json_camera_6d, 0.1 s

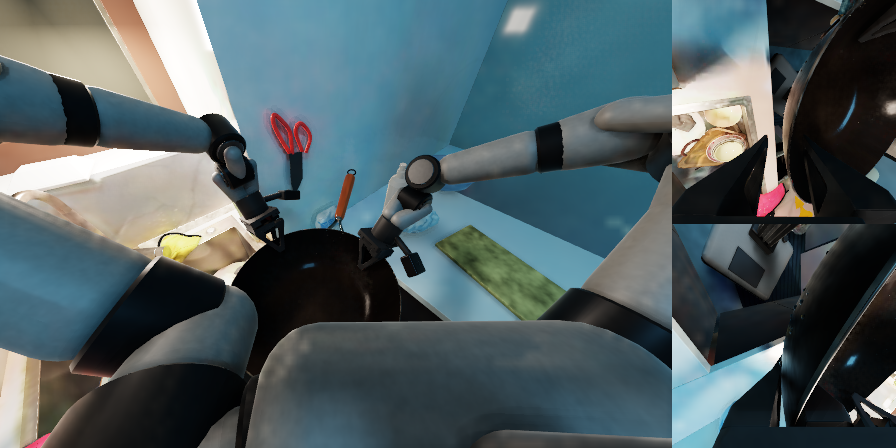R 67 99 490, -42 79 45, -71 3 -71, 7. L -144 51 488, 36 84 41, 60 13 -79, 41. Base. Camera 591, 0 -70 -72
{"right": {"position": [0.067, 0.099, 0.490], "rotation": [0.571, 0.613, -0.546, -0.706, 0.028, -0.707], "gripper": 0.007}, "left": {"position": [-0.144, 0.051, 0.488], "rotation": [0.712, -0.533, 0.457, 0.603, 0.131, -0.787], "gripper": 0.041}, "base": [0.000, 0.000, 0.000]}

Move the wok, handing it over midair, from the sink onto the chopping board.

{"right": {"position": [0.069, 0.097, 0.490], "rotation": [0.562, 0.618, -0.549, -0.709, 0.019, -0.705], "gripper": 0.000}, "left": {"position": [-0.153, 0.032, 0.478], "rotation": [0.712, -0.533, 0.457, 0.603, 0.131, -0.787], "gripper": 0.042}, "base": [0.000, 0.000, 0.000]}
